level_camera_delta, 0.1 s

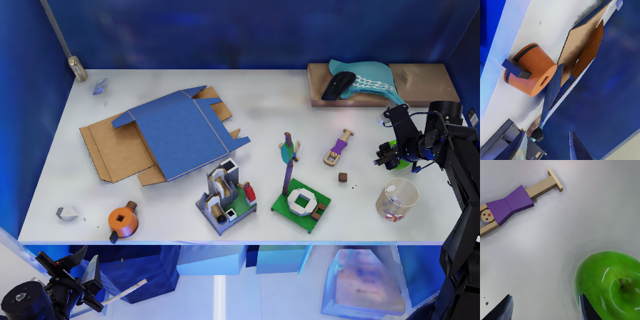R 366 759 555, -23 81 54, 90 -5 44, 43. L -313 763 288, 12 40 91, -52 -76 39, 28. Camera 854, 0 82 57, 100 0 0

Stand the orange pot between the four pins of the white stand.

R481508493497478499499 L501506507500498481499
